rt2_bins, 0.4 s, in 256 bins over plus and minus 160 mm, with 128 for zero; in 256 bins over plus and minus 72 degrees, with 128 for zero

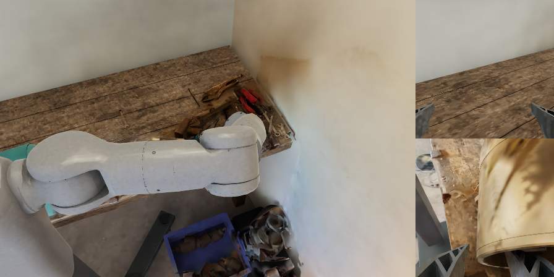R 158 -431 42, 28 71 -64, 93 -36 0, 29. L 260 499 221, 84 -48 -26, -50 -87 -1, 83. Camera -357 -321 846, 57 -22 -79, -37 -93 0

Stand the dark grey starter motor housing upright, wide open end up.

0 128 128 128 128 128 128 255 128 128 128 128 128 128 0
